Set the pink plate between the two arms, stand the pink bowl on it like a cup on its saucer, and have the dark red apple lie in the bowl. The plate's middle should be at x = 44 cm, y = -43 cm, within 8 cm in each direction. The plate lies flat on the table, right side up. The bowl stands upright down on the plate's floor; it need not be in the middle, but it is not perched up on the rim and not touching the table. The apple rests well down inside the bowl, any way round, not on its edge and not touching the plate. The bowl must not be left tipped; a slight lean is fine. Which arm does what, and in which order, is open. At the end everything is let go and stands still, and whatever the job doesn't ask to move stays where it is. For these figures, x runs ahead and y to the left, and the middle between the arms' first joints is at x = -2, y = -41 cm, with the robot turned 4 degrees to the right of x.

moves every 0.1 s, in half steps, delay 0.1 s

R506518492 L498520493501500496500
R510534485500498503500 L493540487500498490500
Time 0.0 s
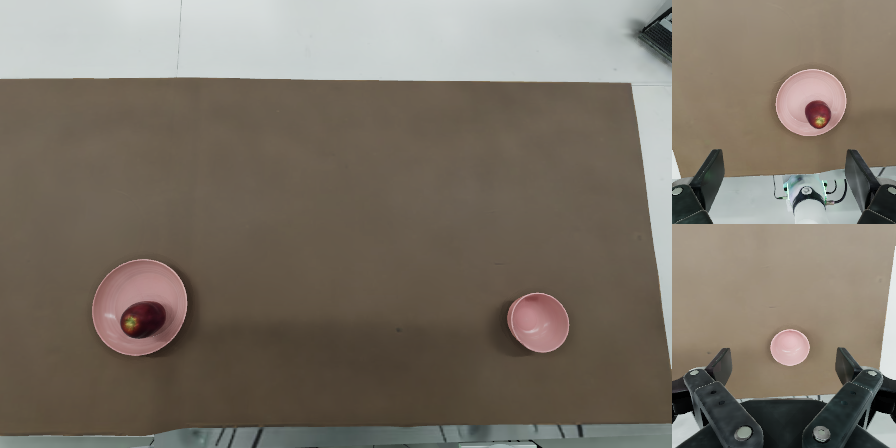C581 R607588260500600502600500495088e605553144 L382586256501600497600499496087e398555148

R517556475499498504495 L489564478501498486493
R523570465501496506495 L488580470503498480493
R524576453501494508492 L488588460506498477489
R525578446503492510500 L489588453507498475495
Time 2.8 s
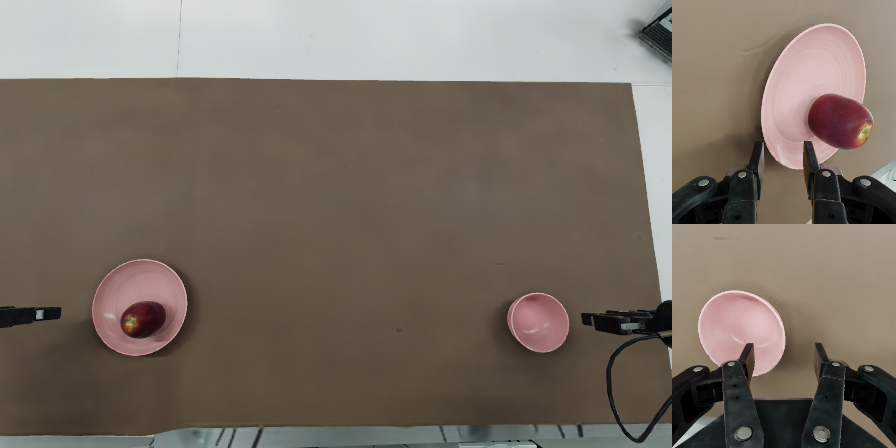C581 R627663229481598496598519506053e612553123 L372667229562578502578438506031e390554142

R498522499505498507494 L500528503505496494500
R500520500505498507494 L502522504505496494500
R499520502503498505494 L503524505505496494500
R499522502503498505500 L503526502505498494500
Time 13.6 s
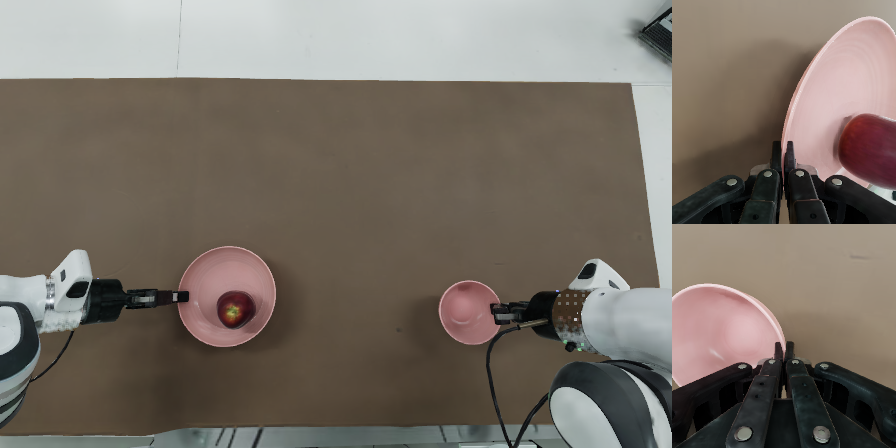C581 R580668233481598498598519509004e607552127 L430676237567574502574433505004e399554142

R411514532499504507497 L593498518506494499495
R435514527501504508497 L592500519506494499495
R456514524501504508497 L592502522504494501495
R471514518501502508497 L594504523504494501495
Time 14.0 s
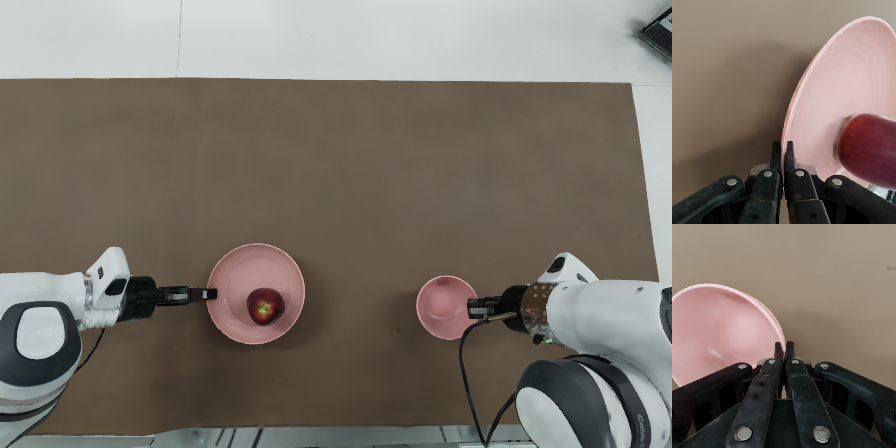C581 R570668235482598498598519509004e605552130 L444675239567574502574433504004e401554142

R478512515499504507497 L596506527504494501495
R478512515501504508497 L596506533503494500495
R478510515501502508497 L597510536503494500495
R476512514501502508497 L597514539503494500495
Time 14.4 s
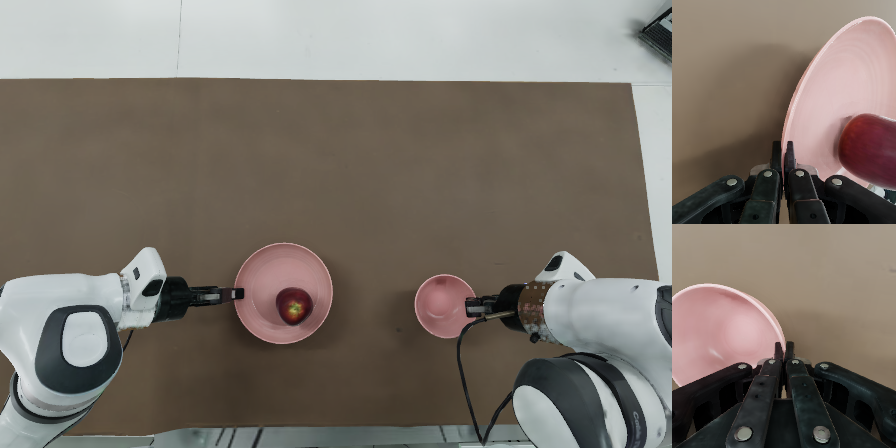C581 R570668236482598498598519509004e605552131 L460674239566575503575433504004e404554143

R477512513499502507497 L599516540
R477512513499502507497 L593528538
R477512513499502507497 L585538537
R477512513499502507497 L559554532
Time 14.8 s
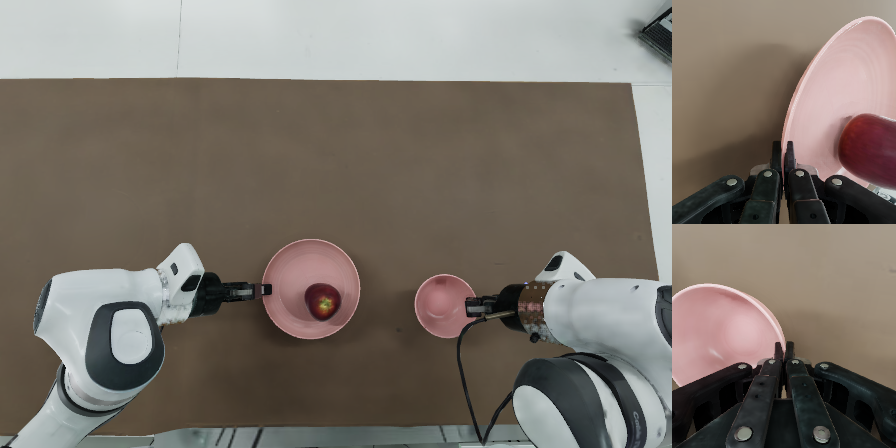C581 R570668236482598498598519509004e605552131 L472675241566575504575434504004e407555147

R477512513499502507497 L536566529
R479512514499502507497 L517564526
R486510512 L509556525
R494506508 L507538523
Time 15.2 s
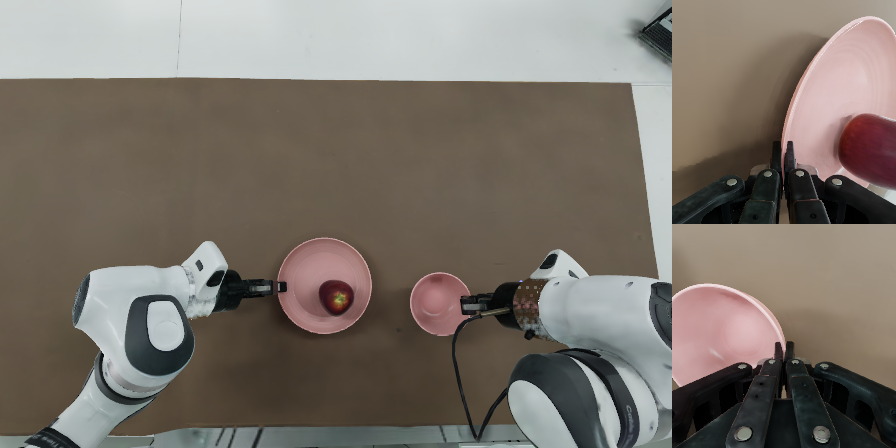C581 R567669237479598498598521508004e604552133 L477682242566575503575434506004e411557153

R499500504 L508522522
R500498503 L508512522
R502496501 L508508519506498499495
L506508515504498498517
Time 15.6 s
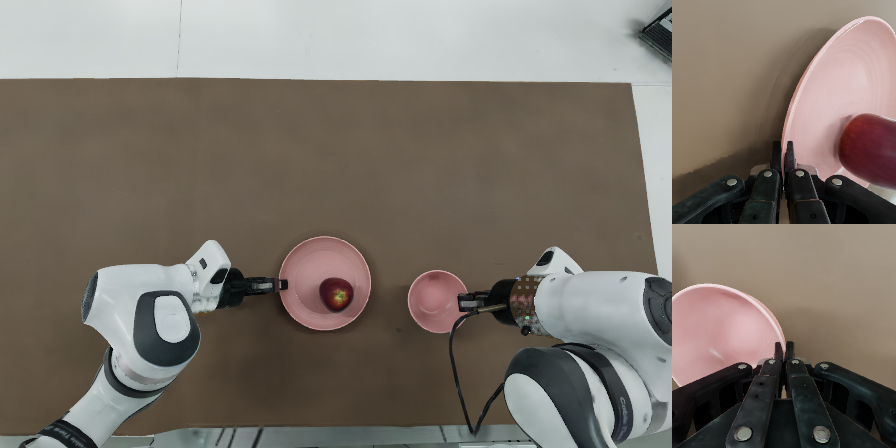C581 R567670237479598497597521507004e604552134 L477685243566575504575434506004e412558156

L503508512503500500517
L503508512503500500517
L503510510503500500505
L501514506
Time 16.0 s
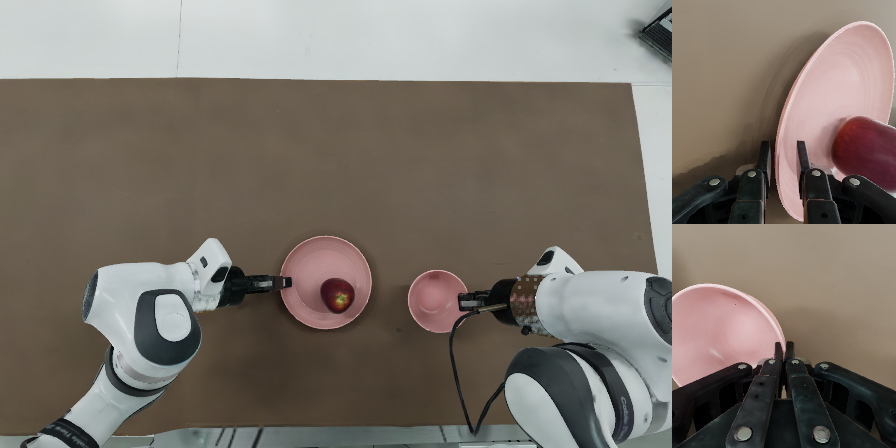C581 R567670238479598497597522507004e604552134 L478684245566575505574433506021e412558156

L499516504
L499516504
L499516504
L499516504
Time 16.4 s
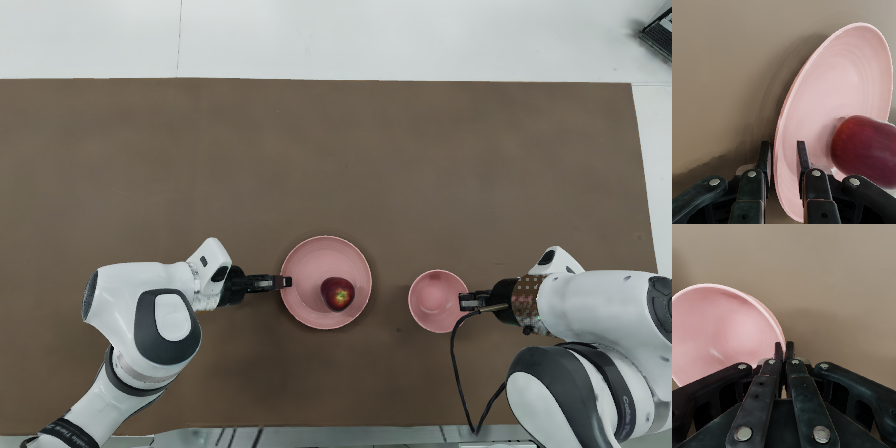C581 R567670238478598497597522508004e604552134 L478684245567574505574433506021e412558157

L499514504
L498512506
L486492504
L475474503
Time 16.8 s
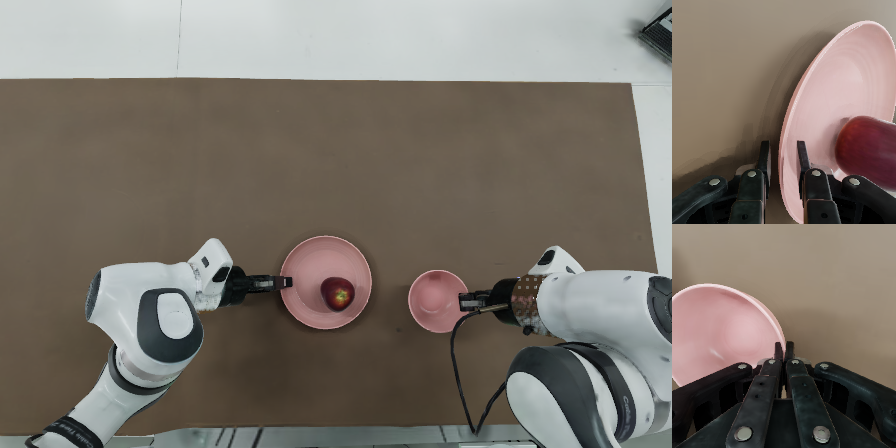C581 R567670238478598497597522508004e604552134 L478685245567574505574433505021e412558157

L474454500502504504508
L475438493503508510508
L494428485504518518515
L511424480504524527508
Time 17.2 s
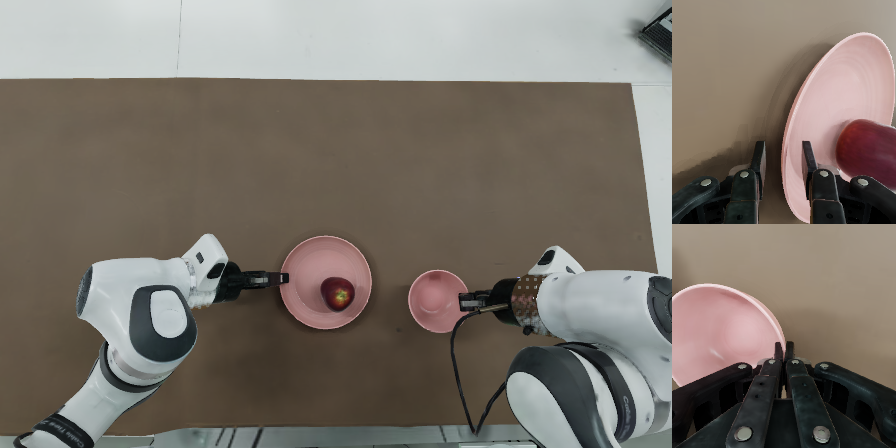C581 R567670238478598497597522508004e604552134 L475681247564577504577436501029e411558155

L529426477506528531515
L540432475507530533508
L547442476507530536516
L546450478506530538508
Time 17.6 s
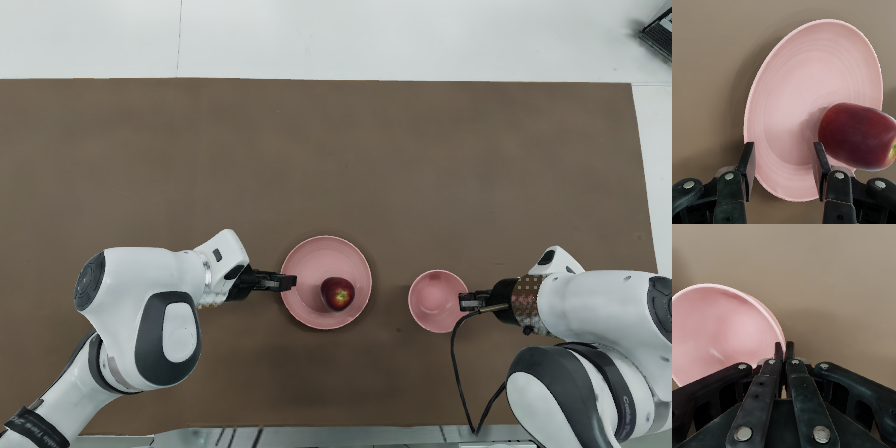C581 R567670238478598498597522508004e604552134 L481672245551586499585450485045e411556151

L548460482506530538516
L548466484506530538508
L551478487507530539516
R501502496 L555490492507528539508
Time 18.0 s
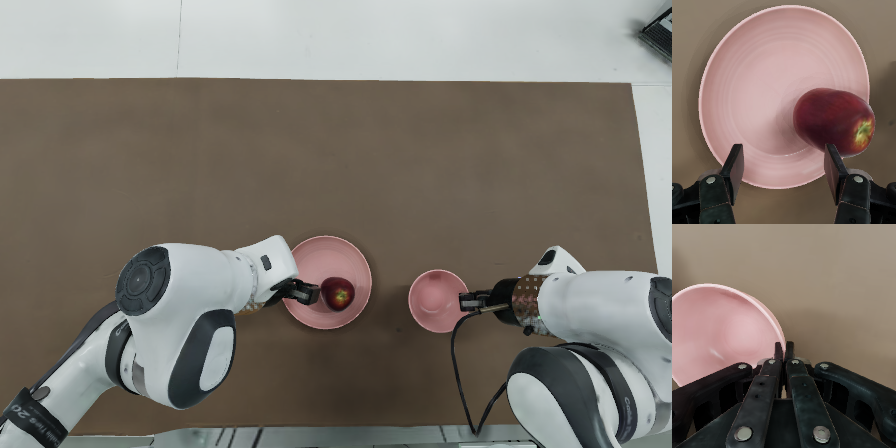C581 R567669238478598498597522508004e604552134 L489667243536593497588465469061e413556150

L557500496507528539515
L554508499507524536508
L540510504504518531508
L531508506504514527507
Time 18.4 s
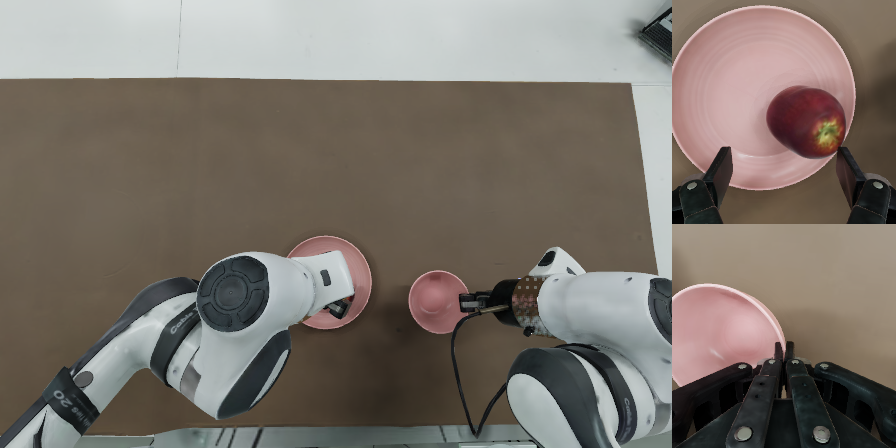C581 R567670237478598498597522508004e604552134 L498666241520598497587481453076e417558154

L521506509504512524507
L515502507505510522507
L512500504504506521500
L509498505505504519500
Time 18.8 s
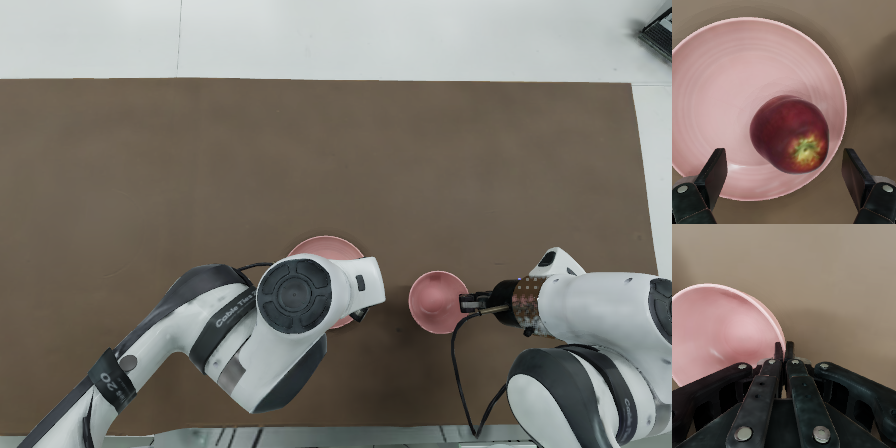C581 R567670237478598498597522508004e604552134 L504667241511599498583489446083e422560158

L506498505504504518500
L505498507504504518500
L505500507505504519500
L502500507505500517500
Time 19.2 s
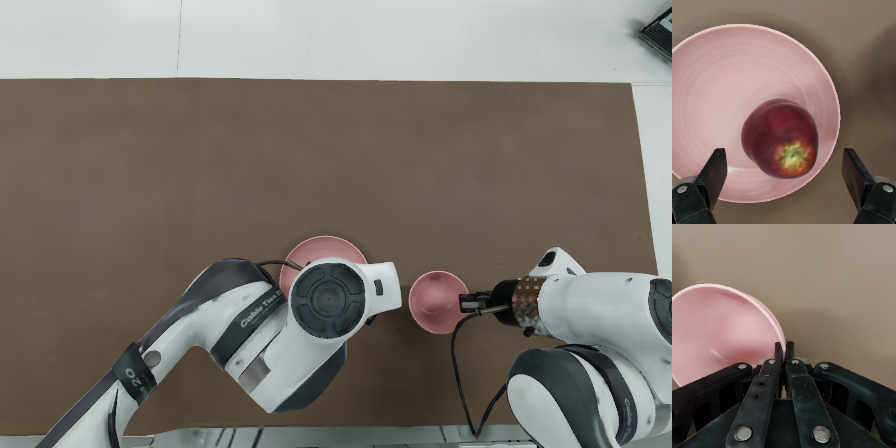C581 R567670237478598498597522508004e604552134 L507667241505600498581495441083e424562160

L498500506504498514500
L492498507504496511500
L487496507504496508500
L484494508504494508500
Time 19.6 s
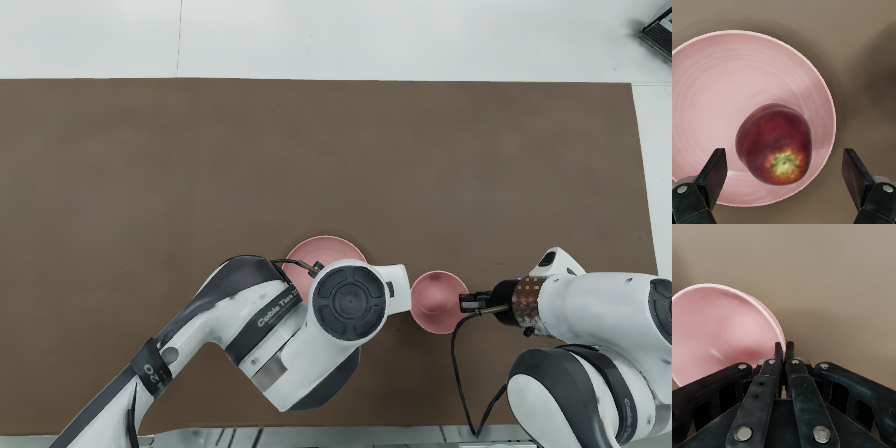C581 R567670237478598498597522508004e604552134 L508668241503600499580496440083e425563161

L482494506504494508500
L482494506504494508500
L482494506504494508500
L482494506504494508500
L482494506504494508500
L485494506504496508500
L489496504502498507500
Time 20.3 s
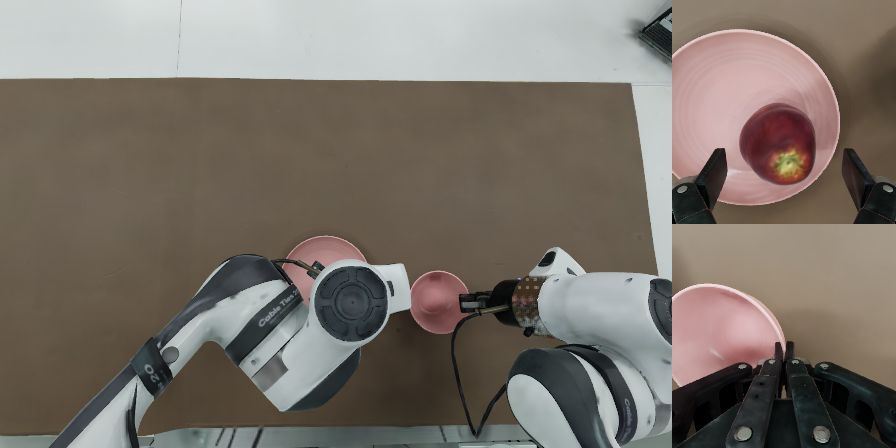C581 R567670237478598498597522508004e604552134 L507668241501600500581499441083e426563161

L494496501
L496498499
hold
hold
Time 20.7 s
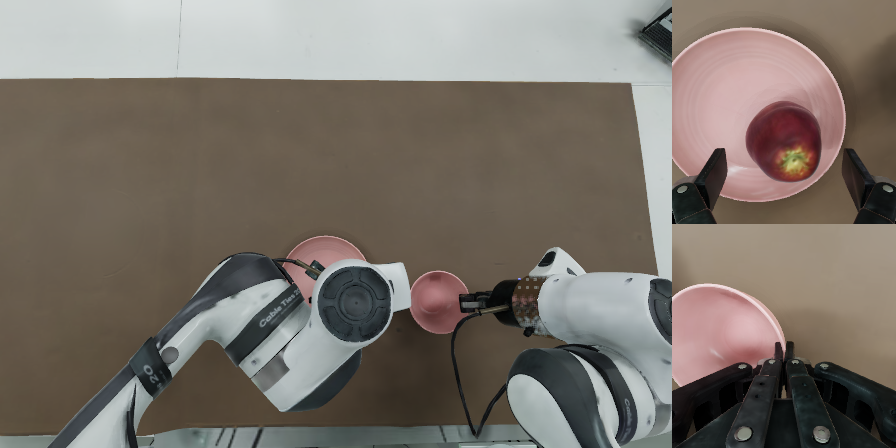C581 R567670237478598498597522508004e604552134 L506667242500600500581500442083e426563161

hold
L493510492
L488520483
L489542481
L490560484
L493566492
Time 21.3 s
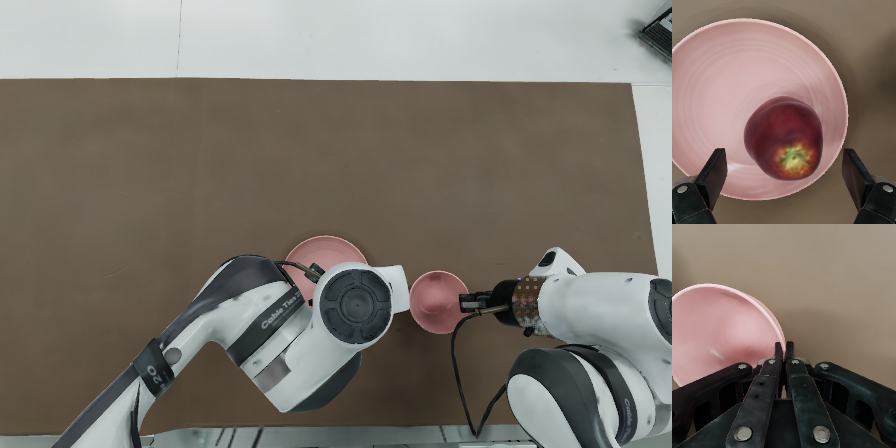C581 R567670237478598498597522508004e604552134 L505669240499600499581501442083e426563161

L497566498
L499558502
L500548503
L500532503
